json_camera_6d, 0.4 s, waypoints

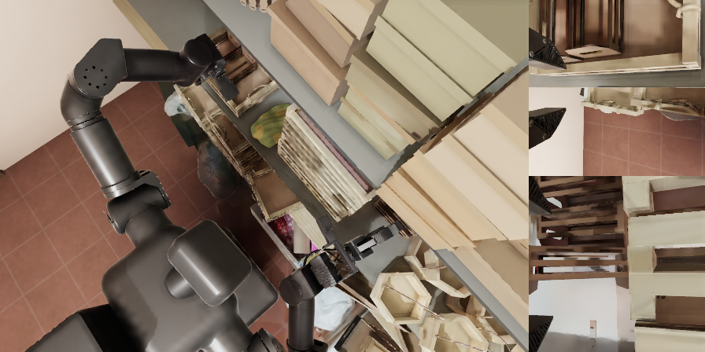R 382 140 905, 88 -47 13, 0 -28 -96, 103. L -218 -360 1142, -27 -8 96, -78 61 -17, 45. Camera 1531, 0 -28 -96
{"right": {"position": [0.382, 0.140, 0.905], "rotation": [-0.484, -0.840, 0.245, -0.004, -0.279, -0.960], "gripper": 0.103}, "left": {"position": [-0.218, -0.360, 1.142], "rotation": [0.571, 0.791, 0.220, -0.777, 0.607, -0.168], "gripper": 0.045}}

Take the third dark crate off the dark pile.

{"right": {"position": [0.392, 0.136, 0.908], "rotation": [-0.484, -0.840, 0.246, -0.004, -0.279, -0.960], "gripper": 0.063}, "left": {"position": [-0.218, -0.360, 1.142], "rotation": [0.570, 0.792, 0.219, -0.777, 0.606, -0.167], "gripper": 0.046}}
